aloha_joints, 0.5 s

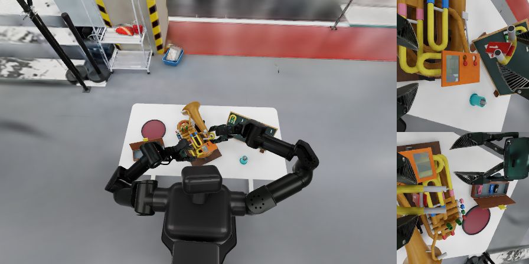R joints -98 -62 98 -125 -41 27 37, 435 -47 270, 18 65 -74, 92 16 37, 45. L joints -16 45 -20 -146 52 79 -7, 352 46 179, 34 -62 -70, -87 -49 0, 54. Camera -147 -10 1415, 47 3 -88, 5 -100 -1
[-0.273, 0.779, -0.344, -2.546, 0.908, 1.371, -0.127, 0.56, -1.708, -1.087, 1.706, -2.178, -0.708, 0.466, 0.638, 0.47]

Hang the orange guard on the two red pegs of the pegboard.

[-0.304, 0.831, -0.378, -2.527, 0.989, 1.317, -0.062, 0.58, -1.837, -1.034, 1.779, -2.271, -0.394, 0.626, 0.803, 0.34]
